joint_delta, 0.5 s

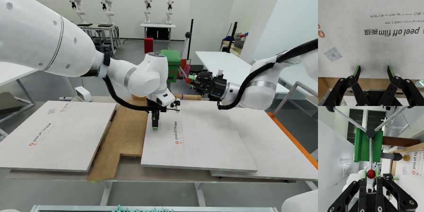R joints 5 -6 -3 -143 112 102 -60, 525 -157 271, 38 92 8, 20 0 -98, 33. L joints -48 10 4 -117 0 128 51, 416 9 82, 1 -1 -100, -100 4 -1, 82. Camera -72 8 576, 79 -3 -62, -1 -100 3

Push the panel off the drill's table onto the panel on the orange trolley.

R509416513536433610823467 L546393534362394579651500
